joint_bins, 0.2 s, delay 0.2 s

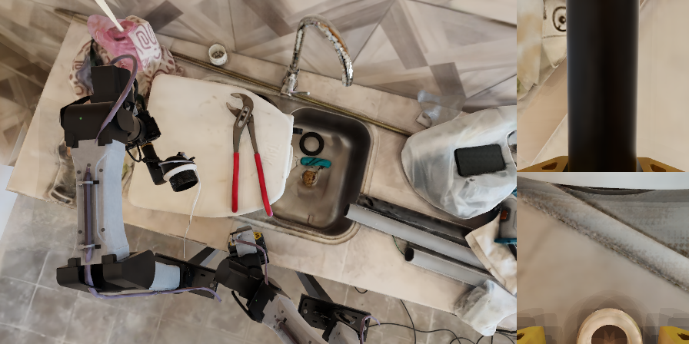R joints 75 97 39 -4 26 38, 155 79 14, 52 30 -80, 51 -86 0, 49. L joints 20 107 109 -80 -10 -19, 356 392 211, 13 24 -96, 65 -75 -10, 27. Camera 258 67 858, 12 3 -99, 26 -97 0

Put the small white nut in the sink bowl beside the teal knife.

128 128 128 128 128 128 135 128 128 128 128 128 128 0
